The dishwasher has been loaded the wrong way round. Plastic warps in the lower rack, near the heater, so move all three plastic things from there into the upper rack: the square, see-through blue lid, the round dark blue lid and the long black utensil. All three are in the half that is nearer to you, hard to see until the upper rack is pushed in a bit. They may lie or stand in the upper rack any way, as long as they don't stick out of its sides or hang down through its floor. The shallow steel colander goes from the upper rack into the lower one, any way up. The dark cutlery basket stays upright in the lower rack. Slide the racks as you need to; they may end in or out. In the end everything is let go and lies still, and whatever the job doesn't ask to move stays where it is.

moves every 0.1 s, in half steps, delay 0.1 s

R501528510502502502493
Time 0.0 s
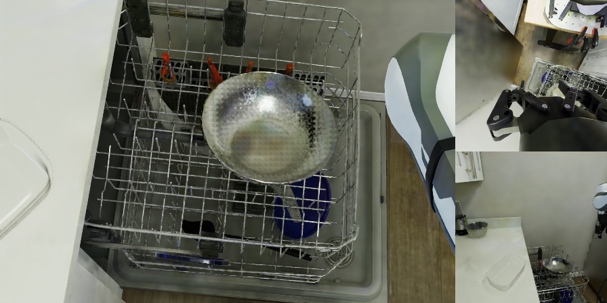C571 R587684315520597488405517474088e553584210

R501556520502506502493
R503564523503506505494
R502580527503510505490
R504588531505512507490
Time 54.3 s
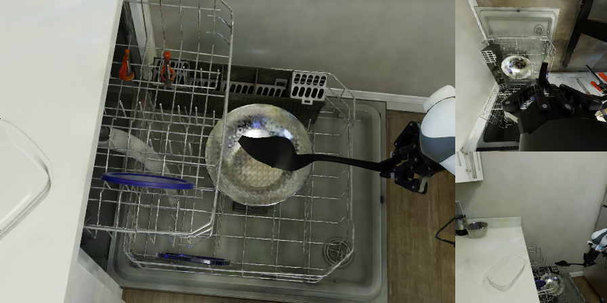C571 R582765333458591502493499400018e603620252

R501504506
R501504506
R501504506
R501504506
R499504506
R499504506
R499506504
R499504504
R499504504
R499502504
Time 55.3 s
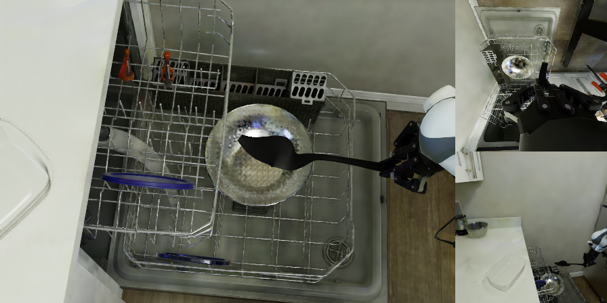C571 R582765333458591502492499400018e604620252

R501502504
hold
hold
hold
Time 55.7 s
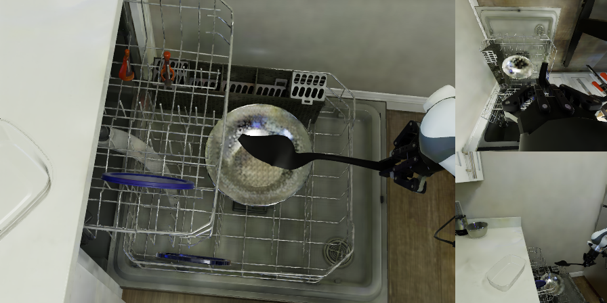C571 R582765334458591503492499400018e604620252

hold
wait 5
R473500506
R445498516499498496490
R420498525
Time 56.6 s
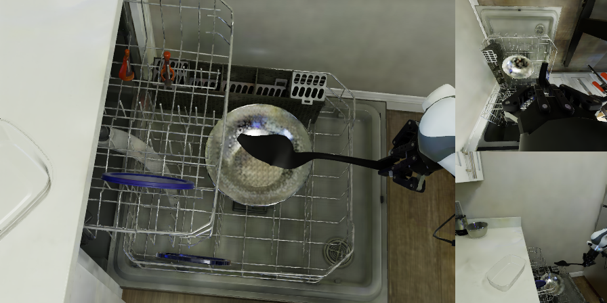C571 R581765334457590502493499400018e603620254

R405498529499502494490
R403496528499504492490
R433498515499504494490
R438496509499504492490
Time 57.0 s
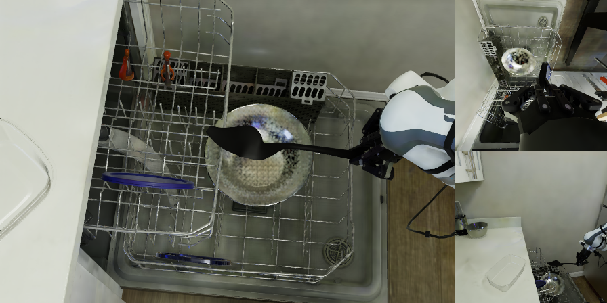C571 R567765340459591502495500400018e598621259

R440496509499506492490
R432496512499506490490
R445496506499504490490
R438494509497504490490
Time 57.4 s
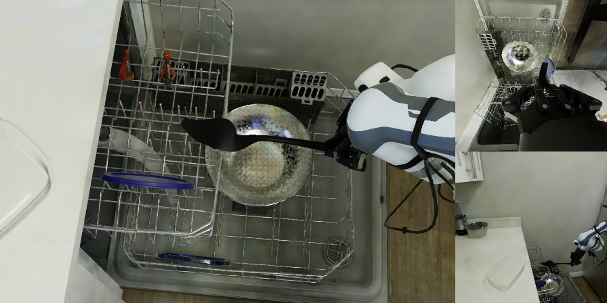C571 R556765344460592502494500400018e593621264

R438492511497504490490
R431490516498504488490
R449490515499504490490
R447490519500504488490
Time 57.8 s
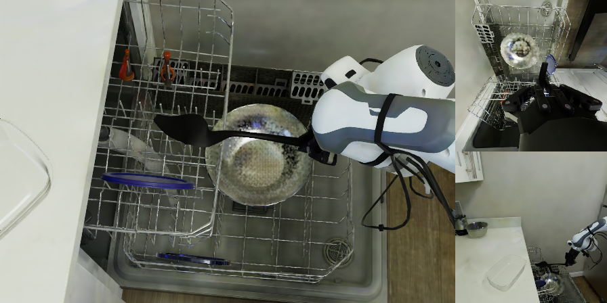C571 R544766346462593501494499400018e586621268

R445490520500504488490
R434490525500504488490
R448490521499502490490
R444490522501502490490
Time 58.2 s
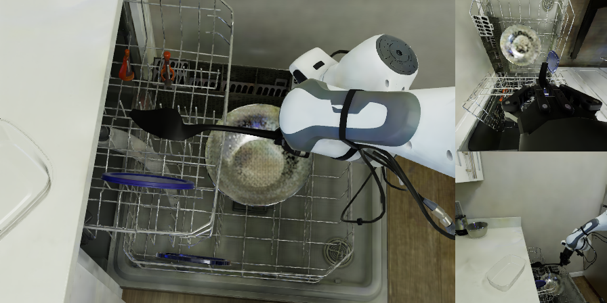C571 R532765349465594501494499400018e579621272

R444490524502504488490
R435492527500504488490
R448494521499504490490
R442494522499504490490
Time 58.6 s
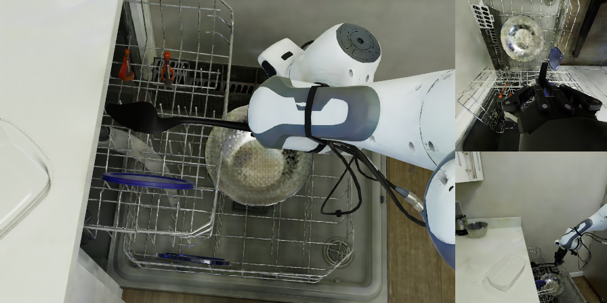C571 R521765353468595501494499400018e571621276

R442494524499504490490
R433496527499504490490
R446498522499502492490
R442500522497502492490
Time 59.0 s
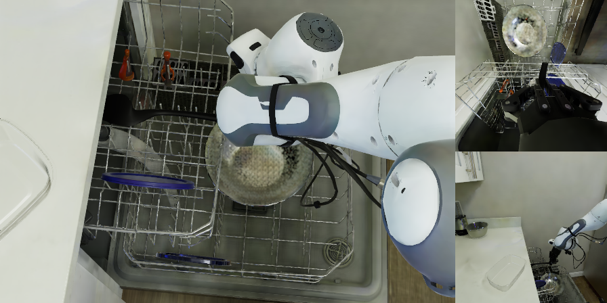C571 R510763356471596502494501400018e563622278

R440504524495502491490
R431506528496504489490
R446506522497504492490
R442510524497502492490
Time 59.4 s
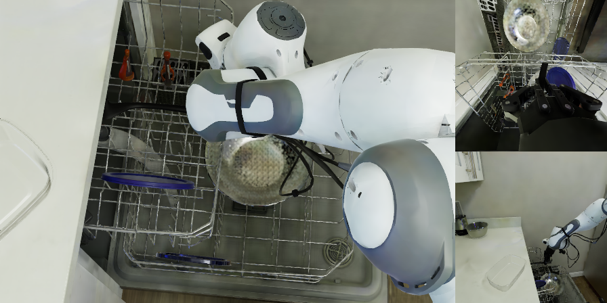C571 R499762360473596502494501400018e555624280

R440514526496502489490
R446514524496504489490
R448538527497504492490
R452560523497504492490
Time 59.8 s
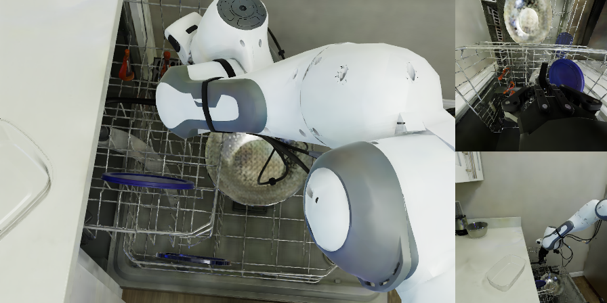C571 R489763363476597502494501400018e547627282

R473558518497504493490
R490574515497504495490
R504586513497504495490
R510596512
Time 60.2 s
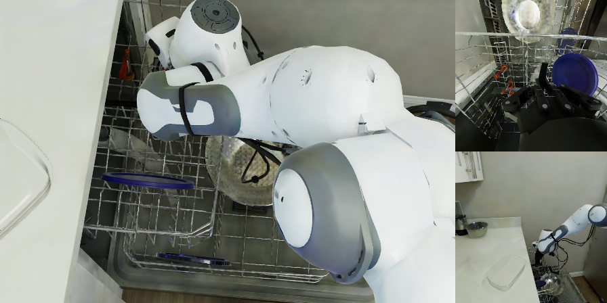C571 R483771364477597501494500400018e542634285

R508602511
R502598512
R500586514
R500562514
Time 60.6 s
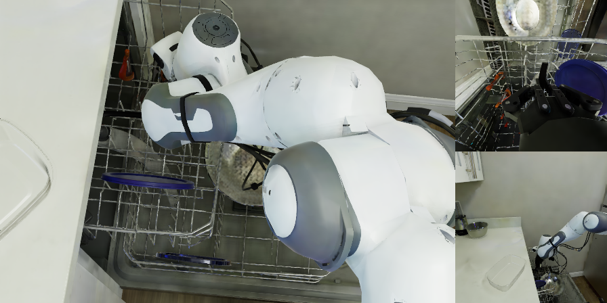C571 R484784364478598499494498400018e541644288

R500550514
R502540512
R504536511
R505534509
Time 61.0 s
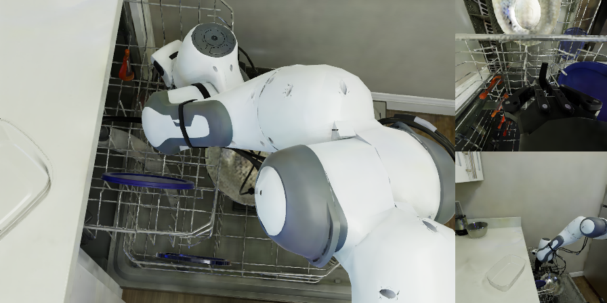C571 R483791365478598500493498400018e540650290

R505532509
R505524507
R505524507
R505524507
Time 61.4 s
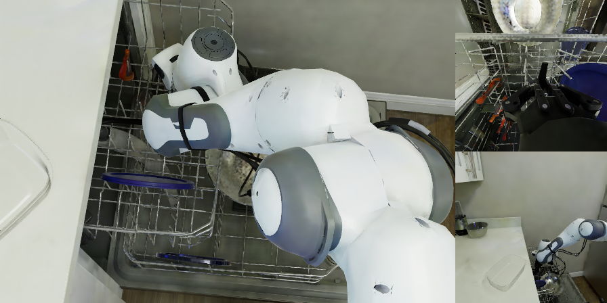C571 R483795365478598500493498400018e539654290

R505526507
R505522505
R505518505
R505512505
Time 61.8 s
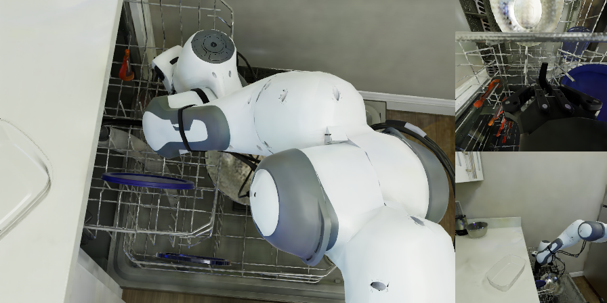C571 R483797365478598500493498400018e539656290

R507508505502500498514
R507506505502500498514
R508506503502500498514
R506506501502500498507
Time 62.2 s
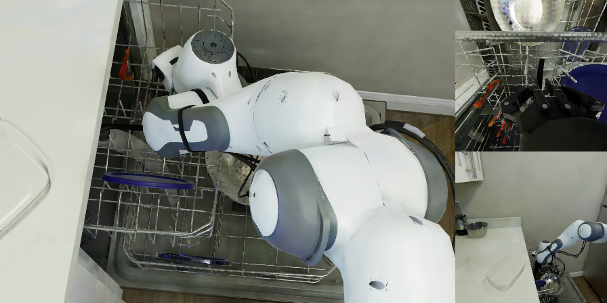C571 R483797366478598500493499400029e539656290

R504506501
R502504498
hold
hold
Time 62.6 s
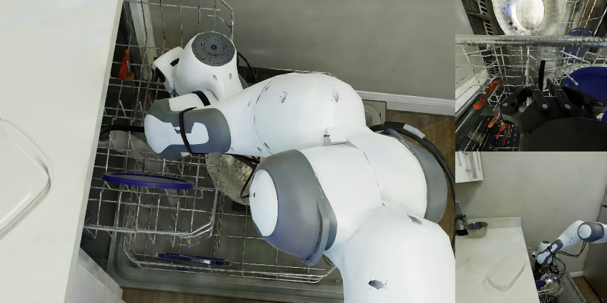C571 R484798366479598501494500400032e539657291

hold
hold
R508470499
R514442498
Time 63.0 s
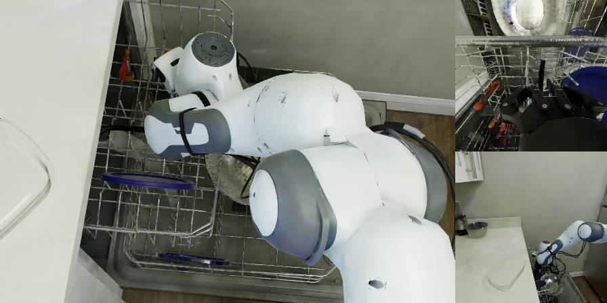C571 R484798366479598501493500400032e539656290

R525400496
R536364489
R543338480
R540368476
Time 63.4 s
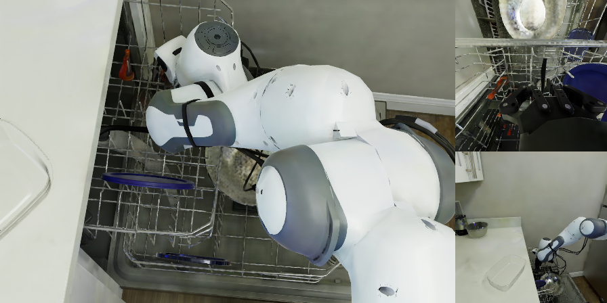C571 R485788370478598504492502400032e541650290

R542368460492498499500
R551376439490498501500
R564370422490496503500
R576394408489496508517
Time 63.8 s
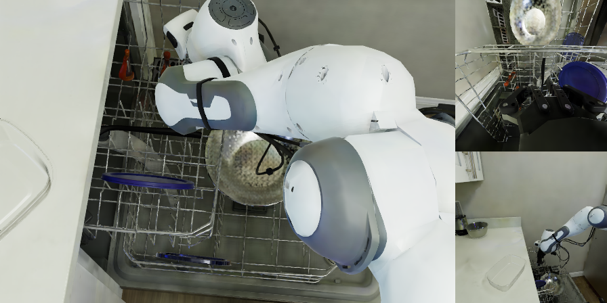C571 R491770370478598505491503400032e546635286

R582422395488494512517
R583448387488492516514
R560468406490492515505
R553478411492492515512
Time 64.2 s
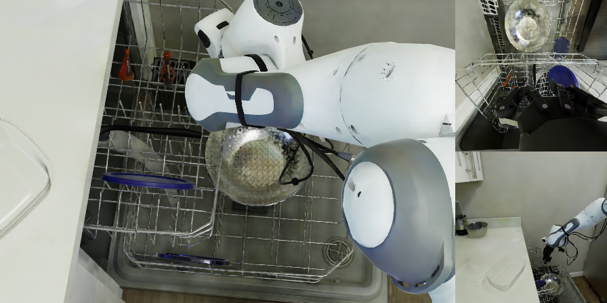C571 R502760361473596501491498400049e557623280

R549484414495494518512
R551486410495494520511
R543484427498494516500
R547486426498494516514
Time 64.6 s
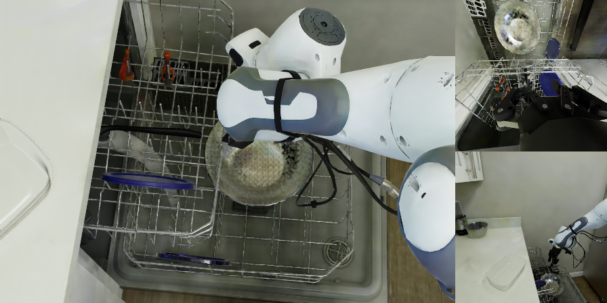C571 R511760351466594497492494401061e567620276

R547490424498494516514
R551492416497494518513
R540490433500494514506
R536502432500494516513
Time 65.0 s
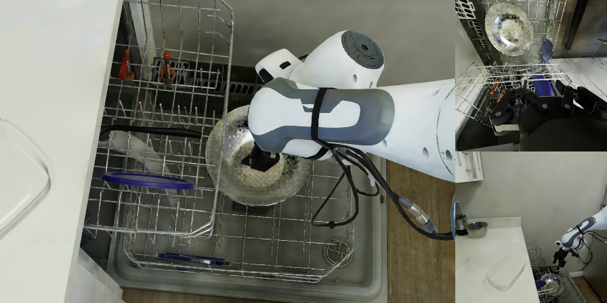C571 R519762342459591494493491401075e577619272

R532514432499494520513
R531528426499494524511
R518522444501496520500
R509536451503498521500
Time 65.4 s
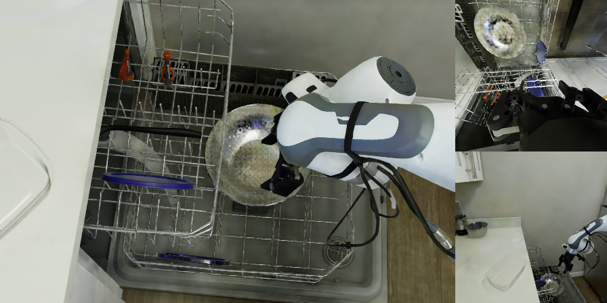C571 R526765332454588491495488401088e585620268

R501546454505498519500
R497558451505496519500
R495546463504496515500
R493556467504498515500
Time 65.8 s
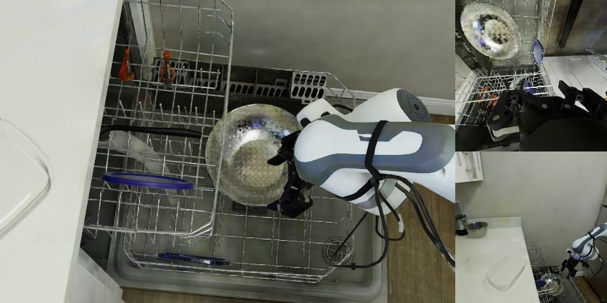C571 R529773325448585491496487401088e593627268

R490564472506498515500
R488576472506496515500
R489560480506496513500
R488566484506496513500
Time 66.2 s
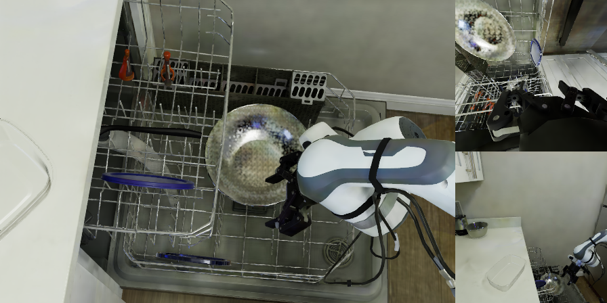C571 R528783320443582491496487401088e598636269

R488570488506496513500
R488580486506498513500
R489564490506498511500
R485568490506498513500
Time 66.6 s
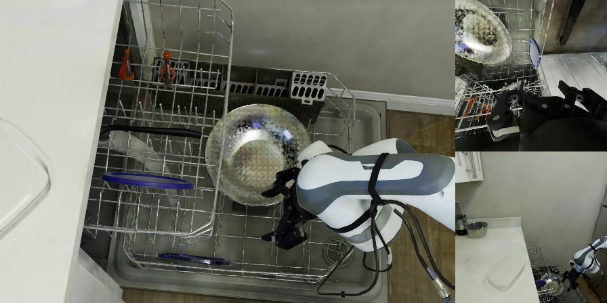C571 R527792316440580491496487401088e601645271

R485572490506496513500
R486582488508496515500
R487564492508498513500e526588488
R481568493508500513500
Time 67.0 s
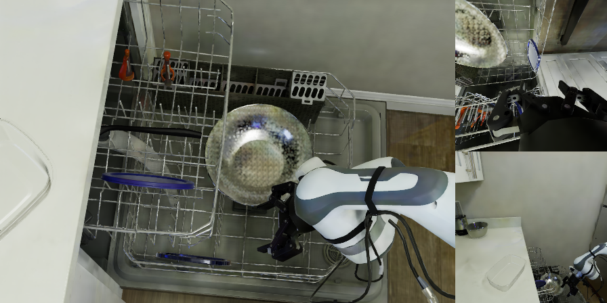C571 R525805312437577491497486401088e604658271

R475572494508500515500
R471580494508498515500
R474564498506498513500
R467566501507498509500
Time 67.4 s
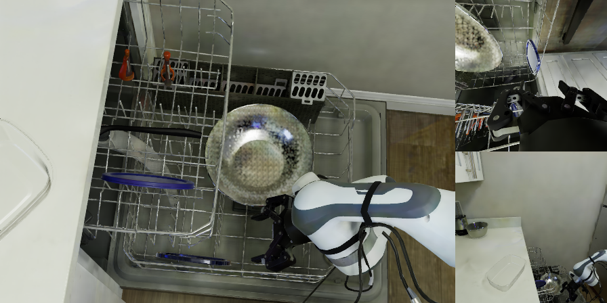C571 R523816309433574492497487401088e606671270

R459568504507498507500
R453576503507498505500
R461562504506496503500
R454564508506496503500
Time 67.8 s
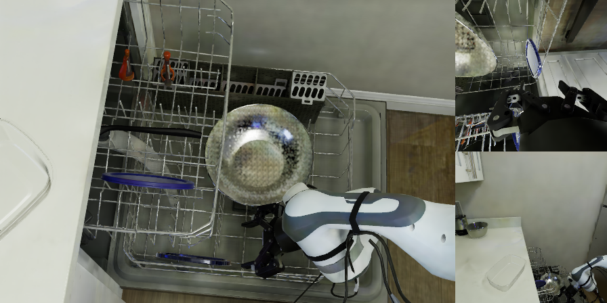C571 R518825308431572493497487401088e604682270

R448566511506496501500
R446568512506496501500
R458550510506496501500
R462546511506496501500
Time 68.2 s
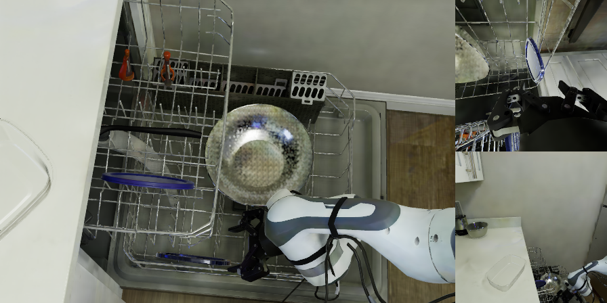C571 R512833307431572493497487401088e599690272

R466540511506498503500e460536512
R470536514506498503500e458528514
R470530514506498503500
R474522514506498503500
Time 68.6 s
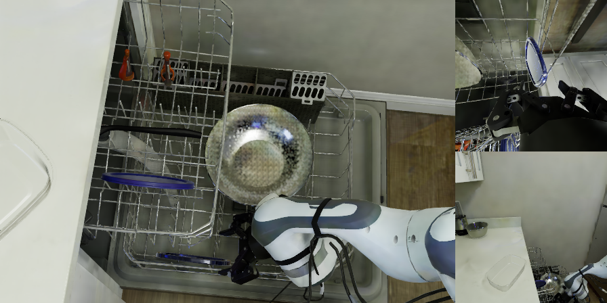C571 R506841307431572492497487401088e592697273

R476516515506498503500
R478512513506498503500
R480510511506498503500
R480510509506498503500
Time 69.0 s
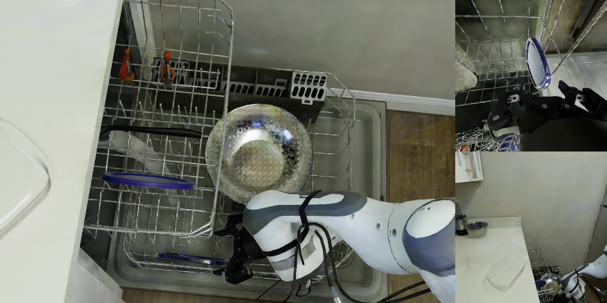C571 R504845307431572493497487401088e587698276

R481510507504498503500
R481510507
R485506506503496505500
R487502504503496505500
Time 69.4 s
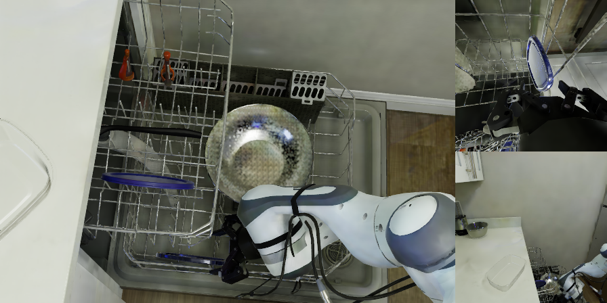C571 R502847308432573494497488401088e582698278

R491496505503496505500
R492494503503498507500
R492492503503498507500
R492492503503498507500
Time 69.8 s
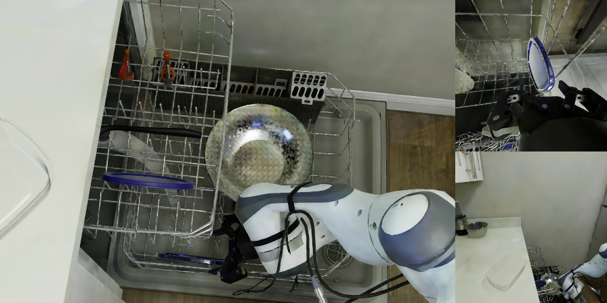C571 R502847308432573494497489401088e580698279

R492492503501496506500
R492492503
R493494503
R498496502
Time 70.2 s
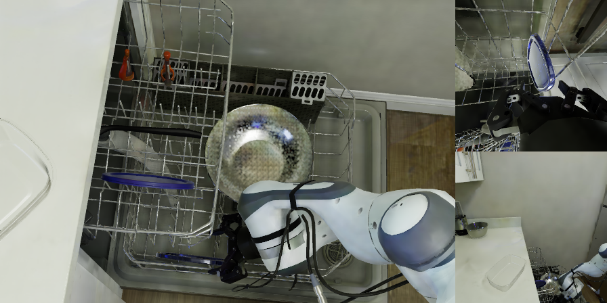C571 R501847308430571494498489401088e580698279

R498496502
hold
hold
hold
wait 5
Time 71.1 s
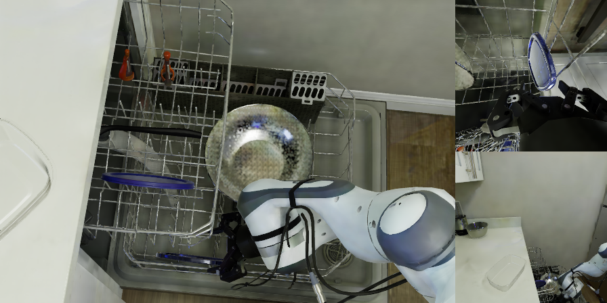C571 R500847309430571493499490401088e580698279

R501500496
R501500496
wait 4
R502496500500500500461
R501494504500502498461
R503494507500502498463
R503496508500502498473
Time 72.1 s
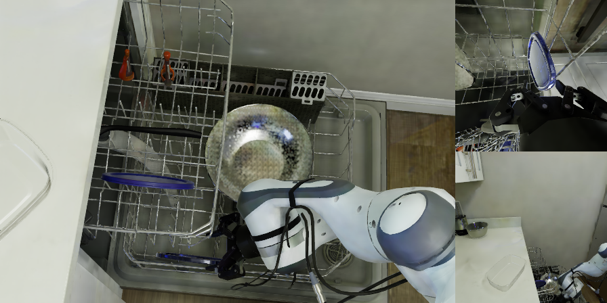C571 R500846309430571493499490401071e580698280

R504496517500500498477e484488512
R502498525500500500486e476488515
R502504527500500500491
R506510529
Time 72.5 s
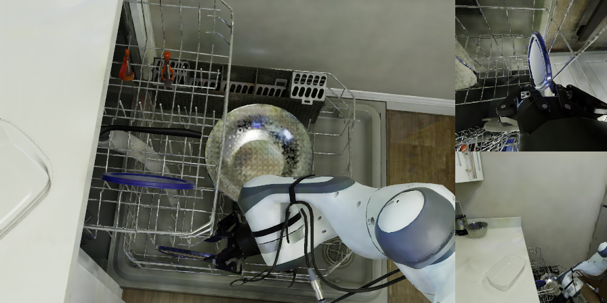C571 R500845310430571494497489401043e579697280

R505516521502498498488
R506520513502498498491
R505518507502498498463
R505516505502500500469
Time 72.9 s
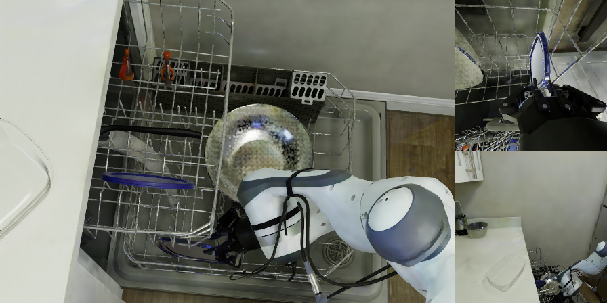C571 R501846313430571493498489401029e576696282

R503516505502500500472e481506505
R503514505502500500481e479506505
R503514505502498500489
R503514505502498498489
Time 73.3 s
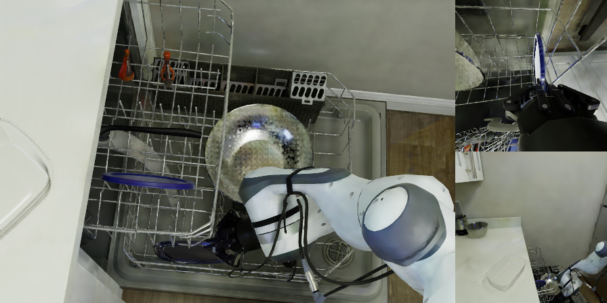C571 R500846313430571494497489401011e575696282

R506514503502498498489
R506514501
R523494497
R537472493
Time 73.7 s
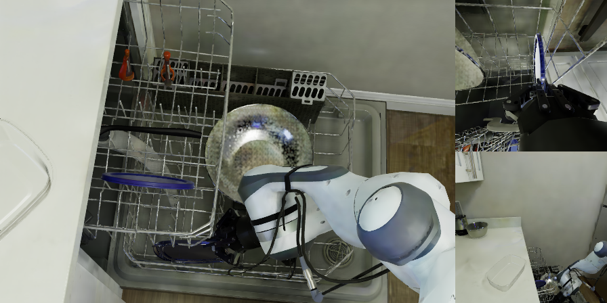C571 R500846314430571493498489401011e574695283

R562460489
R583446486
R593436483502504498490
R598440480
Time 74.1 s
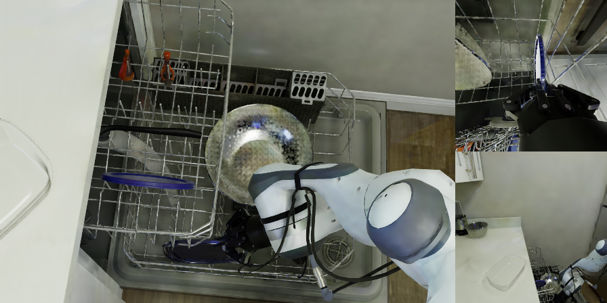C571 R508844314431572494499490401011e578692283

R597446476
R593452473500502500490
R566460475
R564458477500502502490e565460473
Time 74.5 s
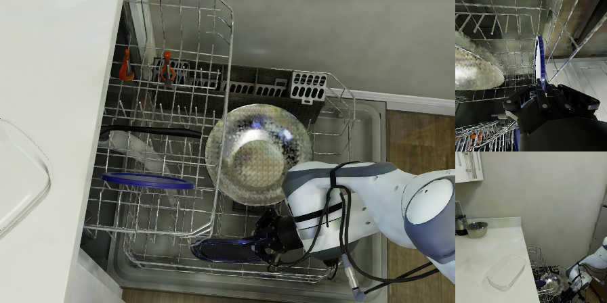C571 R522840313432573496496491400011e586685281

R566456479e567460467
R576454479502502502490
R563458481
R568428488500504500490
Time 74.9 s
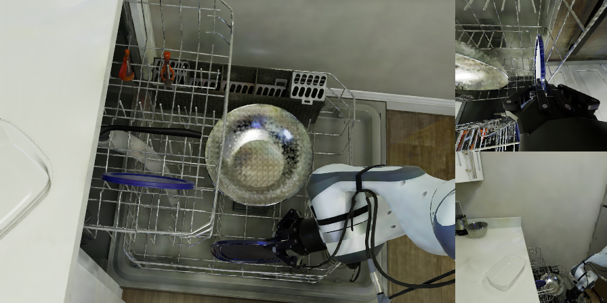C571 R536837312433574498495493400011e594680278

R571400496
R553360508502500498490e555372468
R536332515502500498490e545348466
R512314518502500498490
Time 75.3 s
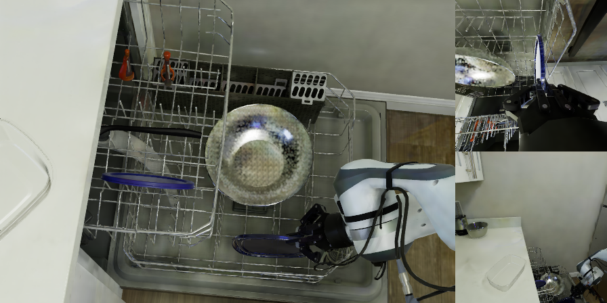C571 R547827314434575500493494400011e601670274

R495356505
R489356504498498498490
R485354506499500496490
R486338514
